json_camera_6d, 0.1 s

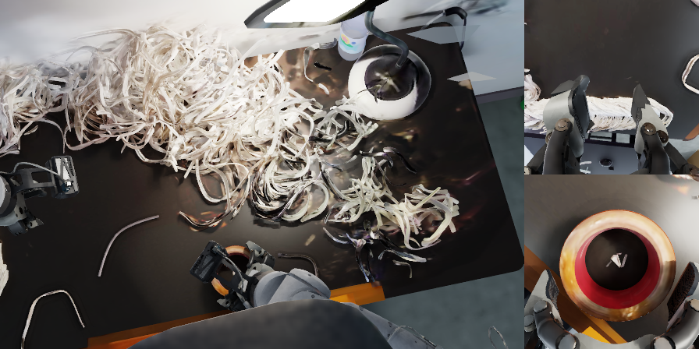R -48 196 1001, -42 -3 91, 54 -81 22, 119. L -418 65 929, 3 19 98, 30 93 -19, 40. Camera 1044, 0 -26 -97
{"right": {"position": [-0.048, 0.196, 1.001], "rotation": [-0.733, -0.579, -0.356, 0.536, -0.815, 0.222], "gripper": 0.119}, "left": {"position": [-0.418, 0.065, 0.929], "rotation": [0.953, -0.301, 0.034, 0.301, 0.934, -0.191], "gripper": 0.040}}

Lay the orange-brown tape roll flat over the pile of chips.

{"right": {"position": [-0.047, 0.186, 0.969], "rotation": [-0.731, -0.580, -0.360, 0.537, -0.814, 0.220], "gripper": 0.121}, "left": {"position": [-0.418, 0.065, 0.928], "rotation": [0.953, -0.300, 0.032, 0.300, 0.934, -0.192], "gripper": 0.040}}
